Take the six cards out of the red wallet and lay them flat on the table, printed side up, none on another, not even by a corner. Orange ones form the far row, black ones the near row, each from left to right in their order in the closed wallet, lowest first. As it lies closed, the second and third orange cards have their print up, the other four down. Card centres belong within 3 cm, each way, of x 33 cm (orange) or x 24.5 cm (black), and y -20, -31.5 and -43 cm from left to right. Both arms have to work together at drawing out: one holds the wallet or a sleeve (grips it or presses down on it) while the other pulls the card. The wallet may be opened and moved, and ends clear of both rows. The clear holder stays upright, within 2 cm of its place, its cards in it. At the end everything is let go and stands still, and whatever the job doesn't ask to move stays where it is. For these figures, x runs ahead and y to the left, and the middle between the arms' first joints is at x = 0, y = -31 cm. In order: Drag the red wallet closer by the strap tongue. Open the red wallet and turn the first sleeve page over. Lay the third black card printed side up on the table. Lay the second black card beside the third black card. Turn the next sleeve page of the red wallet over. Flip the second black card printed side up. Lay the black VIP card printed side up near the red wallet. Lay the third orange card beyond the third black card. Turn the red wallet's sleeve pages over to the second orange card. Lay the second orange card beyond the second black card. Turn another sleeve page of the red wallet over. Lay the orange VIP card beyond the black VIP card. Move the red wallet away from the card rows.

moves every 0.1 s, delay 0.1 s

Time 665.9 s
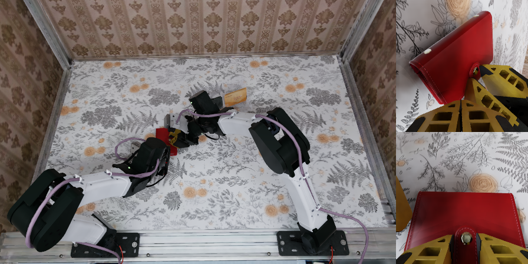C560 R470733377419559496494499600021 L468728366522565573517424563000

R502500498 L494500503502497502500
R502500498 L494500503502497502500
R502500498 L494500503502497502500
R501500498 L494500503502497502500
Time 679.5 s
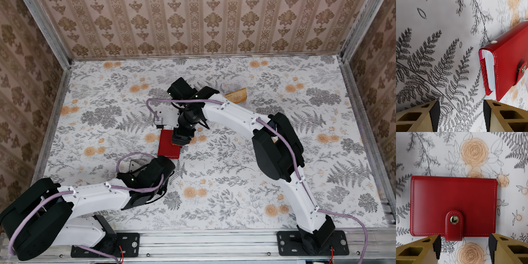C560 R476724377458590507505495600043 L466735351514575565525434571040

R506534493493502493500 L518467519514497488500
R506534493494502493500 L519466519513497488500
R506530494494502494500 L519466519513497488500
R505524494495502495500 L519467519513497488500
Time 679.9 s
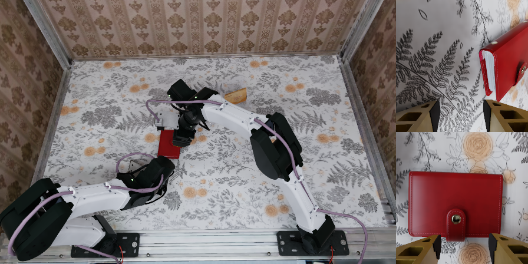C560 R476726377459591506505496600043 L466735351514575565525434571040

R504523494495502496500 L519467519513497488500
R504523494495502496500 L519466519513497488500
R504522494495502496500 L519467519513497488500
R504523494495502496500 L519467519513497488500
R504523494495502496500 L519467519513497488500
R504522494495502496500 L519467519513497488500
R504522494495502496500 L519467519513497488500
R504523494495502496500 L519467519513497489500
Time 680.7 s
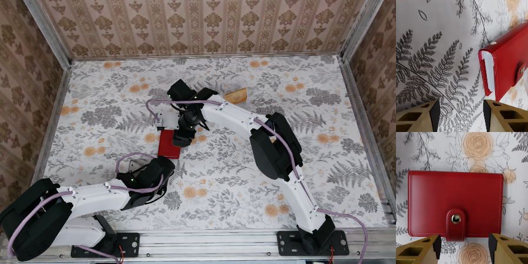C560 R476727377460591506505496600043 L466734351513574566525433570040

R504523494495502496500 L519470518512498489500
R504523494495502496500 L518473517511499490500
R504522494495502496500 L517476516509499490500
R504523494495502496500 L517477515509499490500
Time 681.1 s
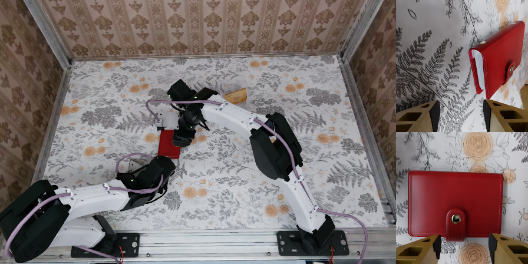C560 R476727377460591506505496600043 L467732352513572568523431569040

R504521495496502496500 L517477515509500490500
R504519495496502496500 L517477515509500491500
R504519495496502496500 L517477515509500491500
R504519495496501496500 L516478514508500491500
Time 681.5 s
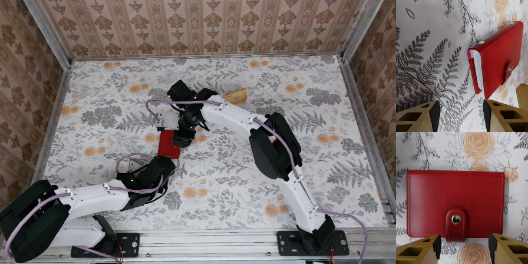C560 R476727377460592505506497600043 L467732352514572568522430568040

R504519494496501496500 L516478514508500491500
R503518494496501497500 L517478514508500491500
R504518495496501497500 L517478514508500491500
R504518495496501497500 L517478514508500491500
R504518495496501497500 L517478514508500491500
R503518494496501497500 L517478514508500491500
